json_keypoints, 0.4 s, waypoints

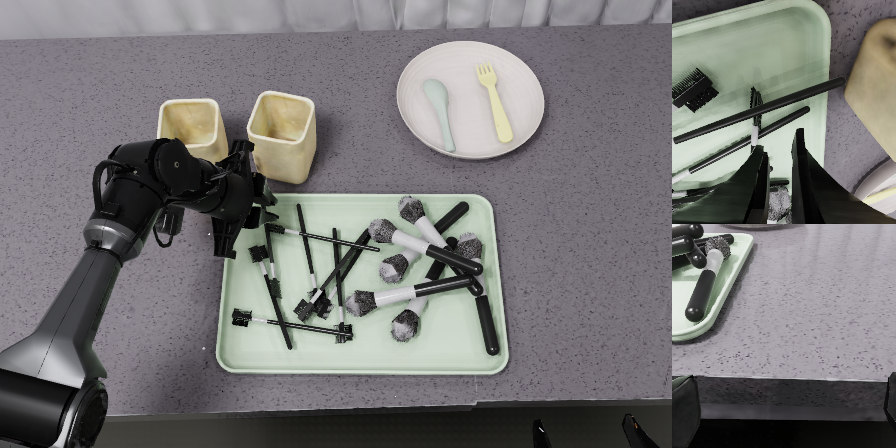R 177 -280 35, 94 7 -33, 6 -100 -3, 100. L 451 102 74, 26 -43 -86, 92 -15 35, 17. Camera 8 -2 857, 47 1 -88, 1 -100 -1
{"right": {"points": [64.0, -288.6, 74.3, 173.2, -220.4, 37.1, 180.8, -339.8, 32.9]}, "left": {"points": [420.2, 154.5, 177.8, 468.4, 99.6, 80.9, 434.5, 105.0, 67.9]}}

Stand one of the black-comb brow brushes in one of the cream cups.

{"right": {"points": [64.0, -288.6, 74.3, 173.3, -220.4, 37.0, 180.8, -339.8, 32.9]}, "left": {"points": [414.8, 144.8, 195.5, 458.5, 84.1, 99.9, 424.0, 89.2, 88.0]}}
